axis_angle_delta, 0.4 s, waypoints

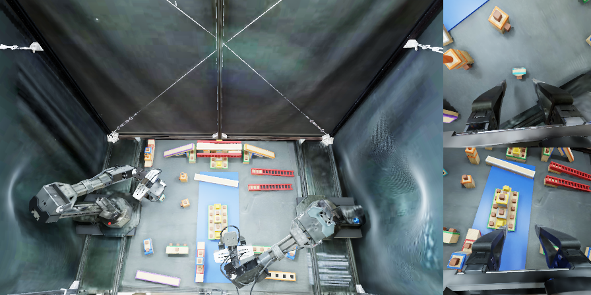R -108 -57 122, 72 7 -69, 18 -98 9, 53. L 97 295 58, -16 -31 -94, -87 49 -1, 53. Camera -248 -11 1233, 45 0 -89, 1 -100 1

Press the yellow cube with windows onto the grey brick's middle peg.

right rotation: 0.79 0.59 -0.15 0.1; gripper: 5.3
left position: -0.1 0.1 -0.2; rotation: 0.65 0.74 -0.17 0.7; gripper: 5.4
